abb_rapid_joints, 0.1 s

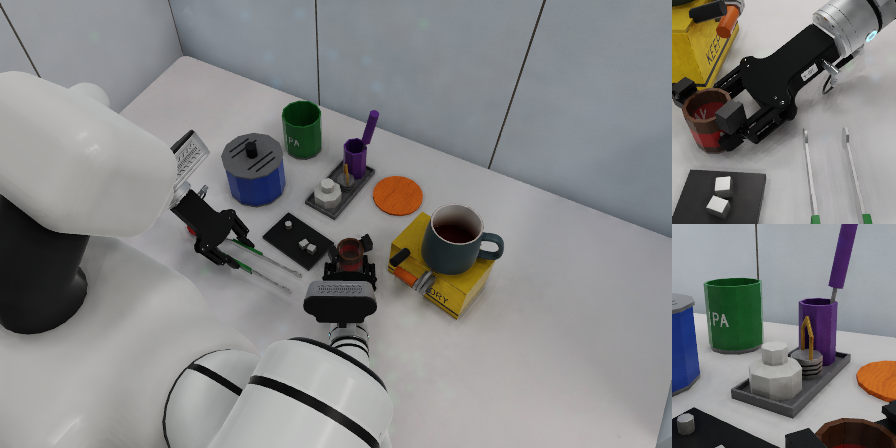R joints 6 117 -148 -54 -124 32 153, 392 -54 18, 83 45 -33, 48 -88 0, 47. L joints -15 -99 103 76 98 72 -89, 293 106 56, 7 -68 -73, -100 1 -10, 37. Camera -61 -293 835, 51 30 -81, 51 -86 0
T_ROB_R: MoveAbsJ [5.9,117.1,-148.0,-54.1,-123.7,31.5,153.2], vmax, fine, tool0;
T_ROB_R: g_MoveTo 46.8;
T_ROB_L: MoveAbsJ [-14.6,-99.1,103.2,75.9,98.0,72.0,-88.7], vmax, fine, tool0;
T_ROB_L: g_MoveTo 36.7;

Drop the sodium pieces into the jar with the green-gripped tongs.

T_ROB_R: g_MoveTo 0.7;
T_ROB_L: MoveAbsJ [-14.5,-97.0,103.7,79.9,99.3,72.3,-83.7], vmax, fine, tool0;
T_ROB_L: g_MoveTo 34.4;
